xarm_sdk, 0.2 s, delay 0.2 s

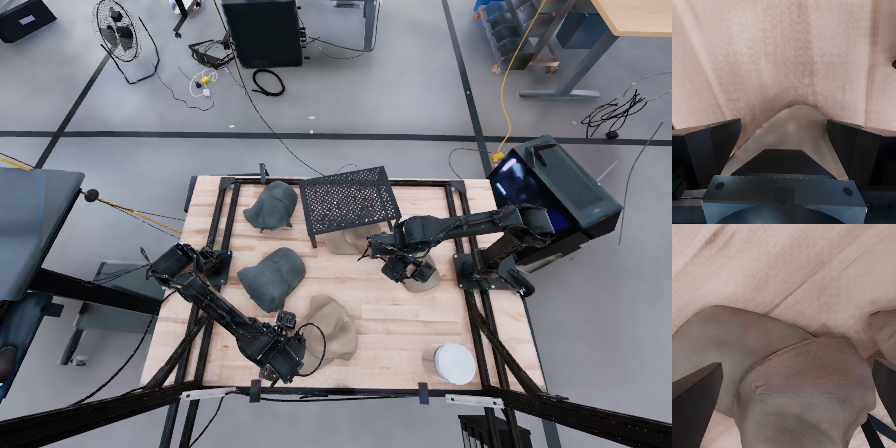R -9 -174 127, 0 -3 -100, 64 77 -2, 80. L -242 175 25, -1 -11 -99, 98 -20 1, 80. Camera -256 19 927, 43 1 -90, 1 -100 0
right.set_servo_cartesian([-8.9, -174.5, 126.7, -178.9, 1.2, 140.3])
right.set_gripper_position(850)
left.set_servo_cartesian([-242.1, 175.3, 25.4, 179.3, 6.4, 78.2])
left.set_gripper_position(850)

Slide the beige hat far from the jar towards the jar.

right.set_servo_cartesian([-8.8, -174.4, 126.7, -178.9, 1.2, 140.2])
left.set_servo_cartesian([-235.5, 131.7, 25.7, 178.9, 6.3, 77.8])
